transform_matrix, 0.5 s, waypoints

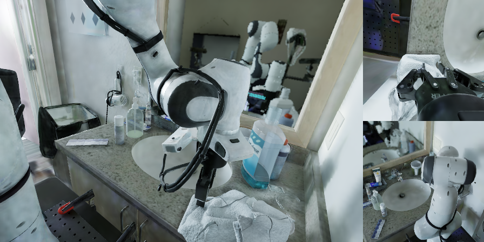R 323 -263 43, -1 1 -100, 98 18 -1, 50. Camera -35 -369 403, 80 45 -39, 53 -84 11
matrix: -0.177 0.984 -0.009 0.323 0.984 0.177 0.006 -0.263 0.008 -0.008 -1.000 0.043; gripper: 0.050

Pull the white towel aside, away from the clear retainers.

matrix: -0.154 0.988 0.002 0.323 0.988 0.154 -0.005 -0.194 -0.005 0.001 -1.000 0.047
